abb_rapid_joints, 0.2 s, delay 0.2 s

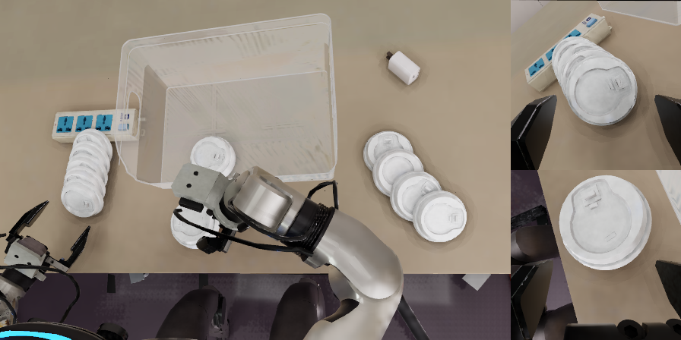R joints -68 -38 47 -8 60 75 35, 228 22 77, -18 58 -80, 92 -19 -34, 81. L joints 23 36 30 -3 -14 -17 -45, 213 305 62, 90 -27 -34, -40 -79 -46, 81. Camera 155 -194 705, 24 24 -94, 11 -97 -22
T_ROB_R: MoveAbsJ [-67.6,-37.8,47.1,-7.7,60.5,74.8,35.4], vmax, fine, tool0;
T_ROB_R: g_MoveTo 81.0;
T_ROB_L: MoveAbsJ [23.2,36.4,29.6,-3.1,-14.0,-16.6,-44.7], vmax, fine, tool0;
T_ROB_L: g_MoveTo 80.6;

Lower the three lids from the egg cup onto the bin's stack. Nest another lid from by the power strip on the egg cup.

T_ROB_R: MoveAbsJ [-67.9,-32.9,48.3,-4.2,59.4,74.0,33.4], vmax, fine, tool0;
T_ROB_R: g_MoveTo 81.8;
T_ROB_L: MoveAbsJ [19.6,33.5,27.8,-0.3,-14.5,-16.7,-43.2], vmax, fine, tool0;
T_ROB_L: g_MoveTo 81.8;
